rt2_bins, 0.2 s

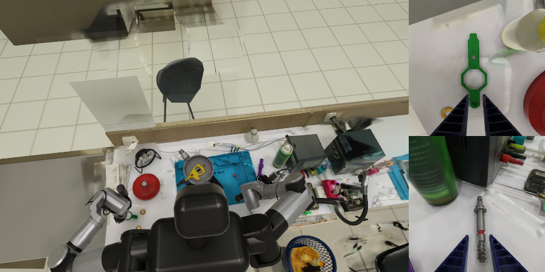R 323 -462 27, 42 -73 -54, -87 -50 0, 29. L 229 380 62, 4 16 -99, 96 -27 0, 21. Camera -83 -35 1323, 50 -3 -86, -11 -99 -2

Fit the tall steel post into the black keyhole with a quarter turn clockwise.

0 129 126 125 121 123 128 181 128 128 128 128 128 128 203
